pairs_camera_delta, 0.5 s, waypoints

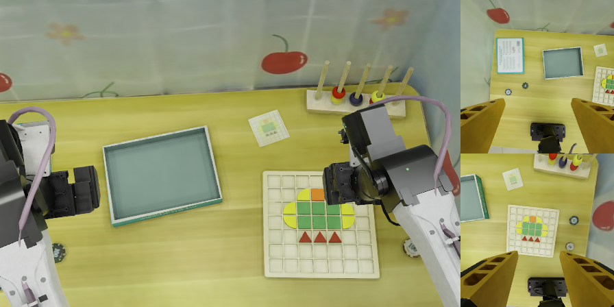R 208 52 955, -3 10 99, 100 -9 4, 59. L -266 52 846, -6 -5 100, 99 -13 5, 94. Camera 1110, 0 -40 -92

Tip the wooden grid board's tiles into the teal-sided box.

R: position x=-55 y=+36 z=+50 rotation rx=-5.5 ry=+2.4 rz=+3.0 grip=-1 | L: position x=-8 y=+0 z=-31 rotation rx=+5.4 ry=-0.3 rz=+2.1
